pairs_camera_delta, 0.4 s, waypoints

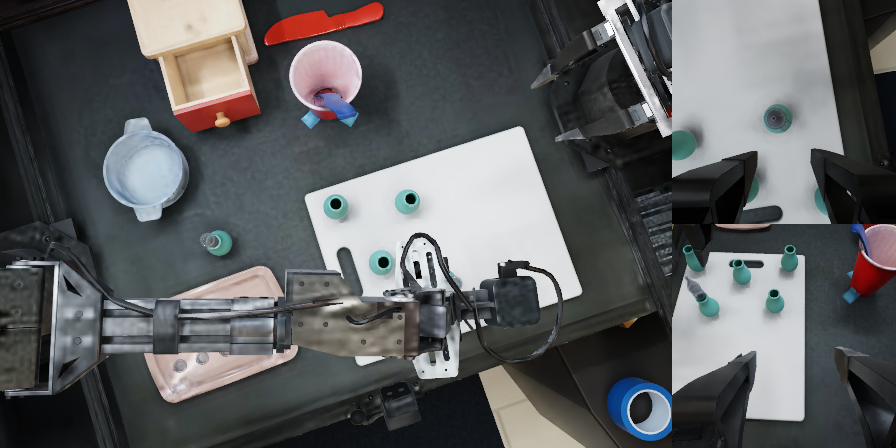R 245 -130 547, -70 35 62, -39 -92 8, 61. L 129 91 621, 34 3 94, 15 98 -8, 43. Camera 753, 0 -9 -100

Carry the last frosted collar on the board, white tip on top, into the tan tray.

R: position x=+0 y=+0 z=-1 rotation rx=-0.1 ry=-0.5 rz=-0.1 | L: position x=+23 y=-12 z=-16 rotation rx=+0.1 ry=+1.8 rz=-0.7 grip=+1
